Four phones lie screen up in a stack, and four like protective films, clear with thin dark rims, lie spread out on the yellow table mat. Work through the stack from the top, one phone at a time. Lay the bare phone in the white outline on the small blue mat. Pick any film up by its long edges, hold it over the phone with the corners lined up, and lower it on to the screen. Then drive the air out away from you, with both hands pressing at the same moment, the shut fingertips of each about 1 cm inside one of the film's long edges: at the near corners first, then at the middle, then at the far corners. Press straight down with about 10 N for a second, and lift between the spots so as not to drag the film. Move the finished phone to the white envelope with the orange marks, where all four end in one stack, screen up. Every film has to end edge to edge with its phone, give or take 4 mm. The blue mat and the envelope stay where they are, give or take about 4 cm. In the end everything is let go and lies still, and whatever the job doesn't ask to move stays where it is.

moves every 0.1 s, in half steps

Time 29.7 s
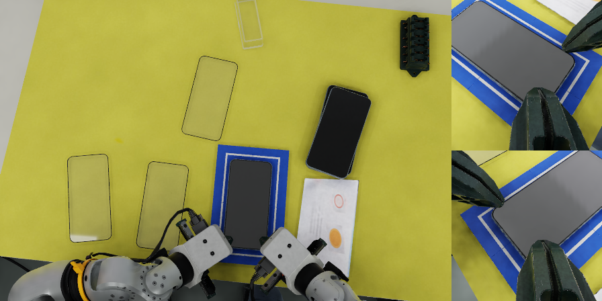C578 R510733259448565555572500569000e566694206 L497734262565564540551502414000e429711240

hold
hold
hold
hold
R500508500 L500512502
R500516500 L500520502
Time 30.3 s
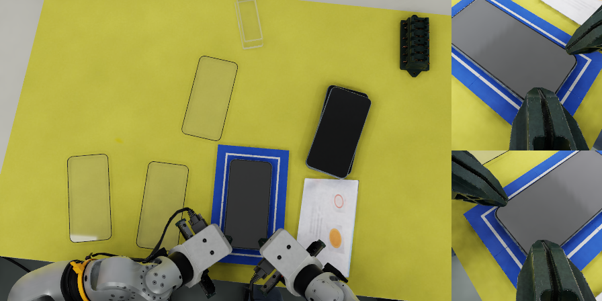C578 R509734259447565555572501569000e566694206 L497735262565565540552501415000e428711239

R502520502 L500522500
R504520500 L498518498
R504518498 L496516496
R506518496 L496516494
R508520493 L495518492
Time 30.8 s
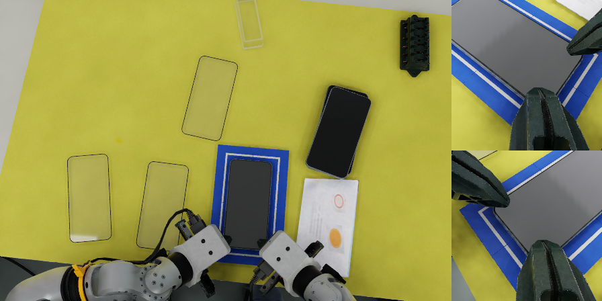C578 R509736259446563556572500569000e566695205 L497738262566563541553501415000e427712237

R509522491 L495520490
R510520493 L493520490498502506500
R510520493494502496500 L493520490497502508500
R509520491494502496500 L493518490497502508500
R509520491494502496500e502494504 L491518491497502508500
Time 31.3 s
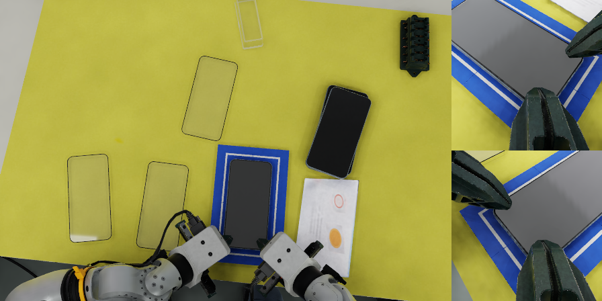C578 R509736259445561557572500570000e566695204 L497738262566562543553502415000e427712236

R510520493494502494500e502494504 L493518490497504508500
R509520491492502495500 L493518488495504508500
R511520491492502495500 L491518491497502508500
R511520491492502495500 L491518491496502506500
R511520491492502495500 L491518493496502506500
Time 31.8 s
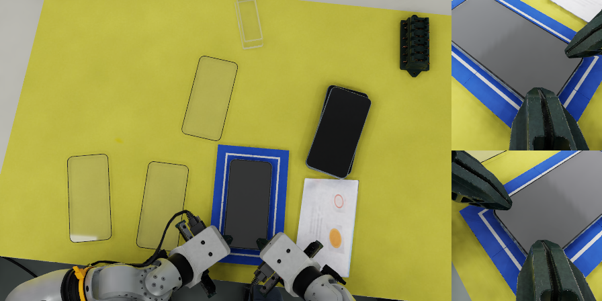C578 R509736259445561557572499570000e566695205 L497738262566561543553502415000e427712236

R511522491492502495500 L491518491495502508500
R511522491492502495500 L491520491495502508500
R511522491492502495500 L491518491497502508500
R511520491492502495500 L491518491497502508500
R508502495492502495500 L496502496497502508500
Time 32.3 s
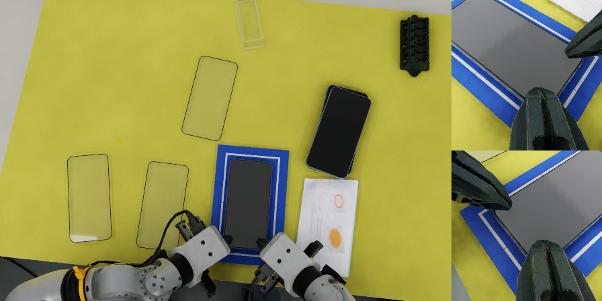C578 R509736259445561557572499570000e566695205 L497738262566562543553502415000e427712237

R504484502492502495500 L500484500497502508500
R506482524492502495500 L500480524496502506500
R506478550 L503478546
R507488564 L505490560
R512504557 L502500558
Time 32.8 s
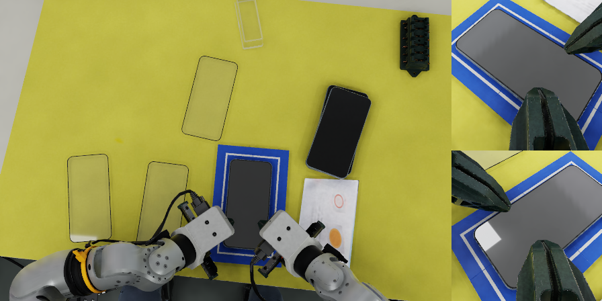C578 R509733267446563556572499570000e566696212 L498735270564565541552503415000e430710243

R512512547 L502504550
R511512537 L503502544
R508508523 L502498530
R507512515 L502504520
R507516512 L501510512
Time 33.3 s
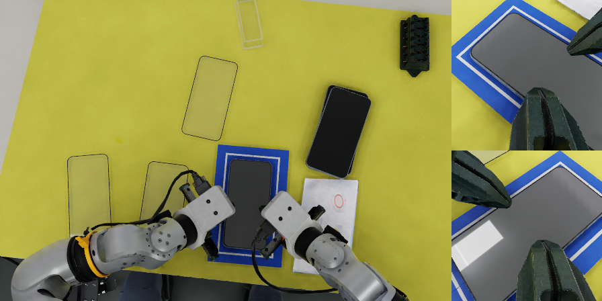C578 R510735272446565554572502569000e565698217 L498737276564565540552501415000e430708246

R505512514 L501508510
R507508510 L500510502
R506510506 L500510500
R508514501 L496514496
R510520497 L494518494
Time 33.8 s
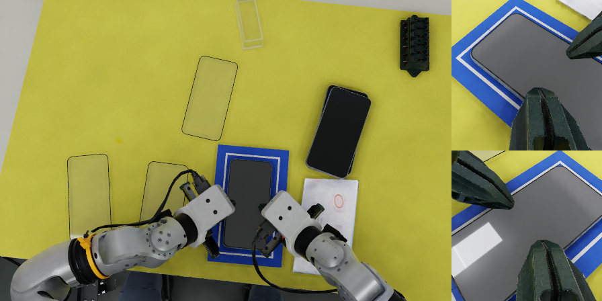C578 R510736273445563555571501570000e564699217 L499738277566563542553501415000e430709245

R512522495 L491520493
R512522495496502496500 L491520493498502506500
R512520495494502494500 L491520493497502508500
R512520493494504494500 L491520493497502508500
R510520493494504494500 L491520491497502508500
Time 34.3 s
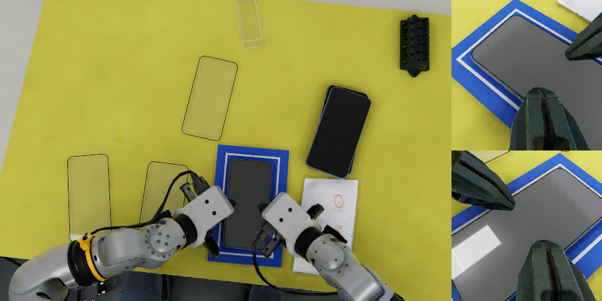C578 R510736273444561556571500570000e564699216 L499738277566562542553502415000e430709244

R512520495494504494500 L491518493497502508500
R512520495494504494500 L489520493497502508500
R512520495494504494500 L489520491495502508500
R512520495494502494500 L491518493495502508500
R512520493492502495500 L491520491495502508500
R512520493492504495500 L489520493497500508500
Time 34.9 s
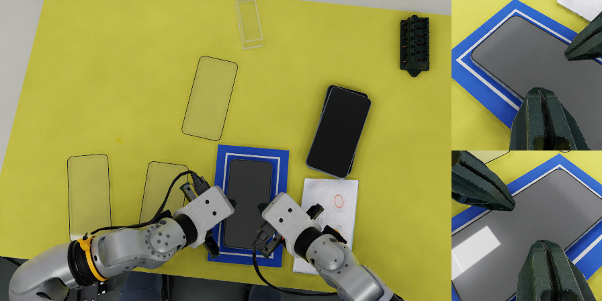C578 R510736273444561557571500570000e564699216 L499738277566561542552502415000e430709244

R512520493492504495500 L490518495497500508500
R512520493492504495500 L491518493495502508500
R514520495492504495500 L491520491495502508500
R514520495492504495500 L489518493497502508500
R514520495492504495500 L489518493496500506500
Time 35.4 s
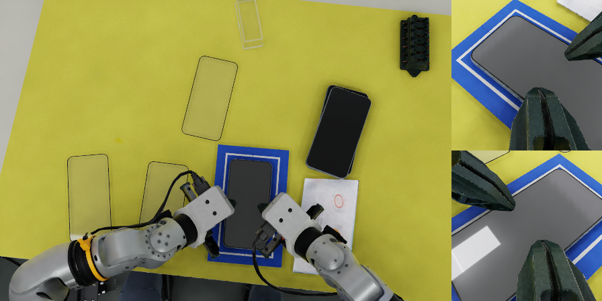C578 R510736273444561557571500570000e564699216 L499738277566561542552502415000e430709244

R510504499492502495500 L494502498494500506500
R506486506494502494500 L498486502495502508500
R510482529494504494500 L500482526497502508500
R510480553 L502478552
R509484571 L505486568
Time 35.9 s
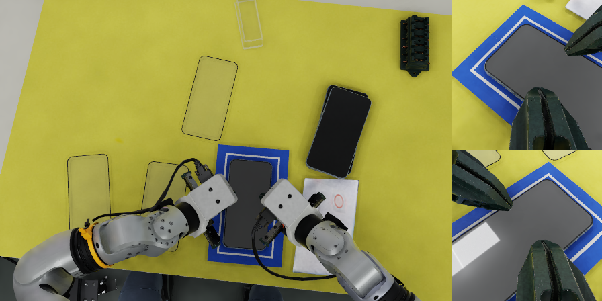C578 R510734279446564555572500570000e564699221 L499736282564565540551503414000e432706248

R513500563 L503496564
R514508551 L502498556
R513506545 L502498546
R510500531 L502496530
R508504523 L502504520
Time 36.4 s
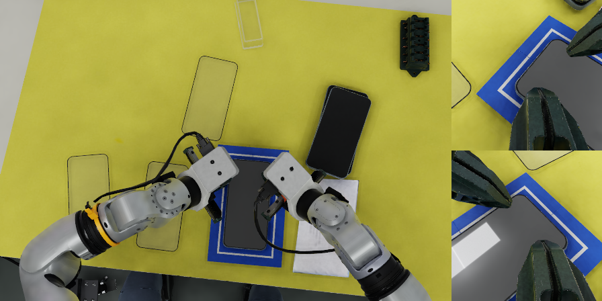C578 R511735287446565554572502569000e561700228 L499737290564566540552501414000e434704252

R507510517 L501508514
R505504518 L503504512
R507506512 L498504506
R508510505 L496510502
R510514501 L494514498
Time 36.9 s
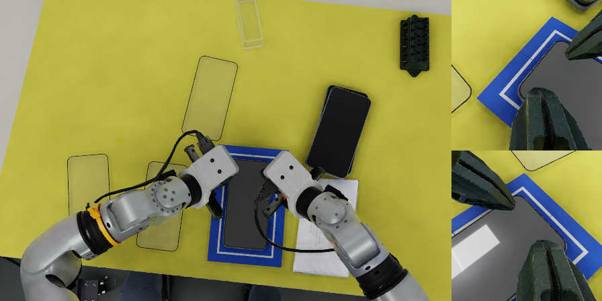C578 R511736288445563555571502570000e561701228 L500738291565564541552502414000e435705252

R512520499 L492518497
R514524497 L490522495
R514522497496502494500 L491520493
R512520495494504494500 L489520493496500506500
R512520495494504494500 L489520493494500506500
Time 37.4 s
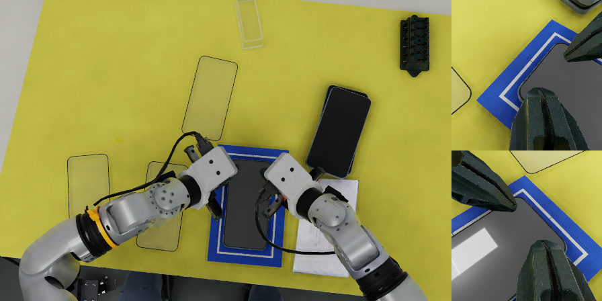C578 R511736288444561556571500571000e561701227 L500738292567561542552502415000e434705251

R512520497494504494500 L489520493494500506500
R514522497494504494500 L489520493495500508500
R514520497494504494500 L490520495495500508500
R512520497494504494500 L490520495495500508500
R512520495492504495500 L489520493495500508500
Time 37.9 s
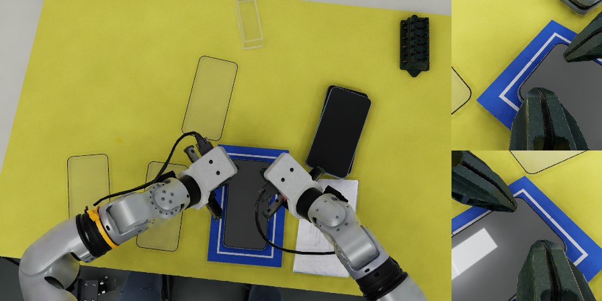C578 R511736288444561556570500571000e561702227 L500738292567561542552502415000e434705251

R512520495492504495500 L489518493497500508500
R512520495492504495500 L489520493495500508500
R512520495492504495500 L489520493495500508500
R512520495492504495500 L489520493495500508500
R512520495492504495500 L489520493495500508500
R512520495492504495500 L489520493495500508500
R512520495492504495500 L489520493495500508500
R512520495492504495500 L489520493495500508500
R510502501492504495500 L494502498495500508500
R507484508492504495500 L498484504495500508500
R506484504496520496500 L478482502498484504500
R502484498504536500500 L462484501504470498500
R496484494510542503500 L454480498510462493500
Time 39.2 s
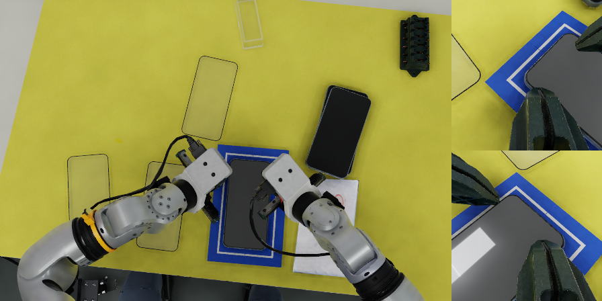C578 R511736287453564561579500561000e559703227 L496738290560564548561502421000e433706249

R494484494510542503500 L452480500512460495500
R494482496512542503540 L456476501514460493540
R494482498512544503540 L456478503514462493540
R494486496512544503540 L454480503514460493540
R494488494512542503540 L454482502514460493540
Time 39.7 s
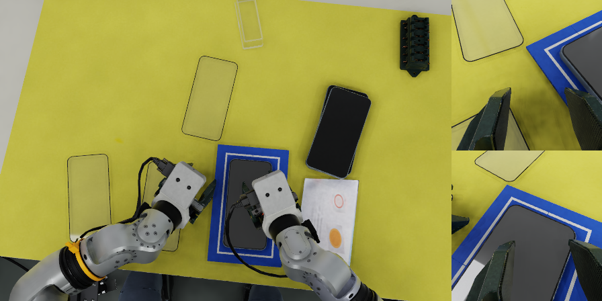C578 R508735286474558577595500532051e553713221 L485738288543560567582504443052e429712239

R495492492512542503536 L454484502515460493536
R491494491512540501521 L456486501515462493520
R496494496510526499507 L470486506514474495506
R496494496508524499500 L474486506512478495500
R496496496508524499500 L474490504510476497500
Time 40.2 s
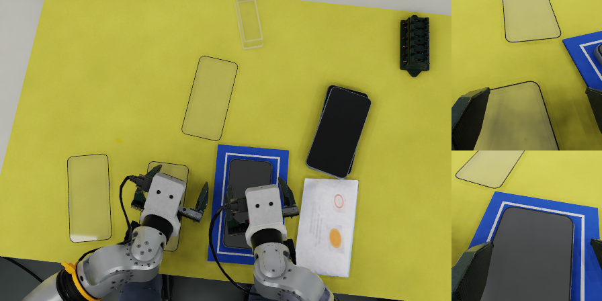C578 R507735284493553584600500508080e544719217 L477738287528555579593504465079e428715231

R490496495508524501500 L472492500510476497500
R494496496506516500500 L484490501508484497500
R494500496504512500500 L486492501508488497500
R494500496504512500500 L486492501508488497500
R492500495504514502500 L484494499508486497500
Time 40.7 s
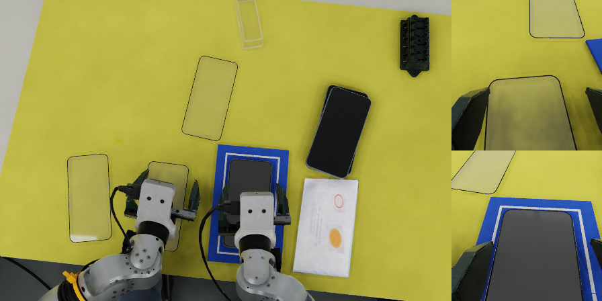C578 R506734283504550586600501494080e538722215 L472738287517552584597504478079e428716227

R492500495504514502500 L486494499506486498500
R492500495504514500500 L486494499506486498500
R492500497504510500500 L490494499506490500500
R494500498502506500500 L494492500506494500500
R494498498 L500492500
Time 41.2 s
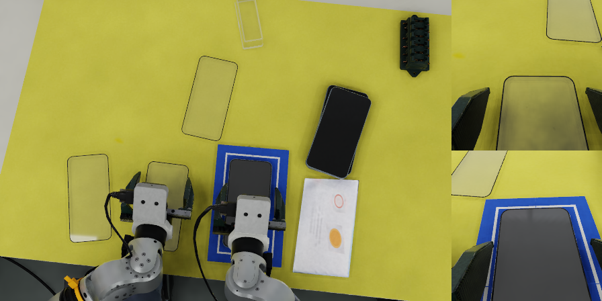C578 R506735283512548587599501486080e535723213 L469738287510549586599503486079e429717224

R492498499 L504496500
R492498499 L504496500
R492498499 L504496498
R494498498 L504498498
L504498498
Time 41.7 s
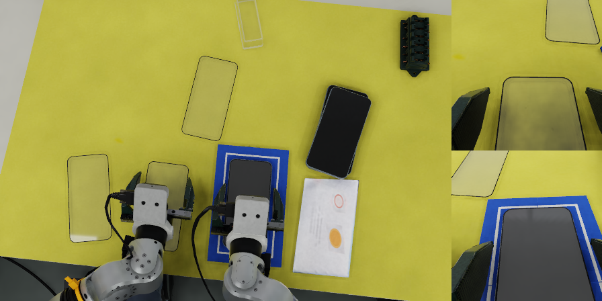C578 R505735283512548587599501486080e534723213 L470737287510549587599503486079e429717224

hold
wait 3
R500504502
R500510502
R500516502
R502520500
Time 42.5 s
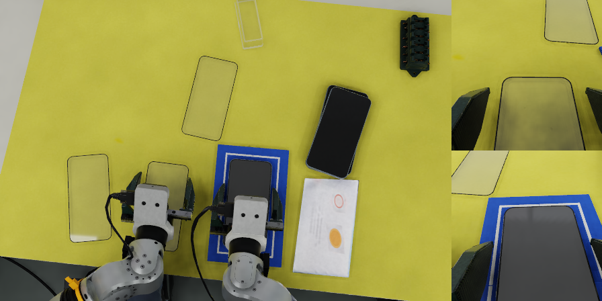C578 R505736283512548587599502486080e534723213 L470737286511548587599503486079e429717224

R502522500
R502520500
R502514500
R502510500
R502506500
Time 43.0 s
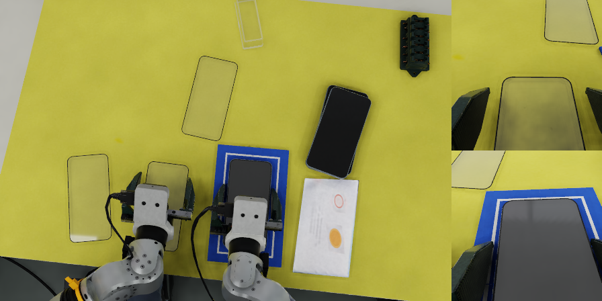C578 R505738283512548587599502486080e535723212 L470737286511548587599503486079e429717224

R504506498
R504504498500500500481
R502504498500500500481
R500502500500500500488
R500502500500500500488
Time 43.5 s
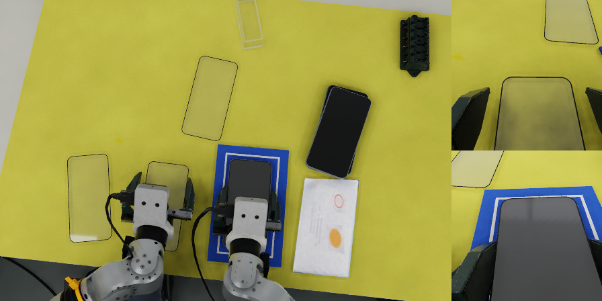C578 R505739283512548587599501486074e535723212 L470737286511548587599503486079e429717224

R500502500500500500488
R500496500
R500490500
R500484500
R500478500
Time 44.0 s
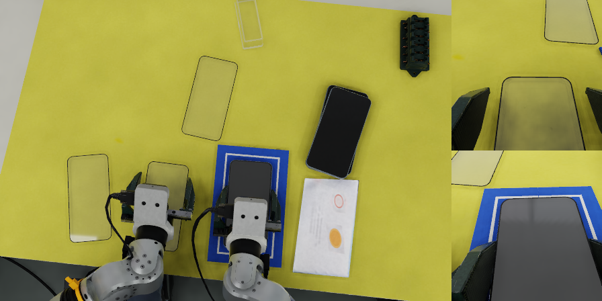C578 R505738282512549587599500486074e535723212 L470737286511548587599503486079e429717224

R500474504
R498476504
R498482504
R498486504
R498488506
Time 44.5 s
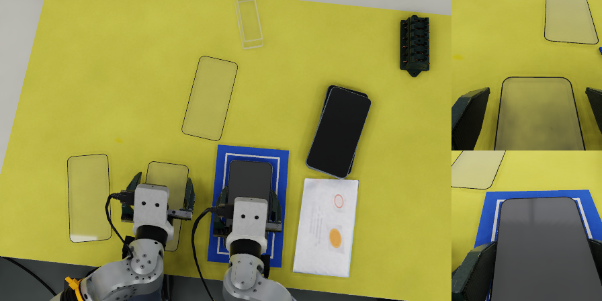C578 R505737282512549586599500486074e535723213 L470737286511548587599503486079e429717224

R498488506
R498488506
R500490504
R500494502
hold
